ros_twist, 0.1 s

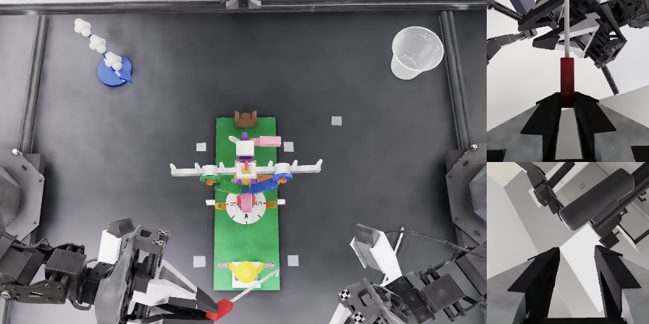R -242 -93 260, -49 84 -22, -45 -46 -76, 26. L -179 42 302, -21 -97 -12, 86 -24 46, 9. Camera -156 -7 800, 29 1 -96, -1 -100 -1

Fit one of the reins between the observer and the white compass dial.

right_twist: {linear: {x: 0.048, y: 0.053, z: 0.025}, angular: {x: -0.01, y: 0.41, z: -0.40}}
right_gripper: {position: 0.027}
left_twist: {linear: {x: 0.140, y: -0.014, z: 0.012}, angular: {x: -0.23, y: 0.08, z: 0.60}}
left_gripper: {position: 0.000}
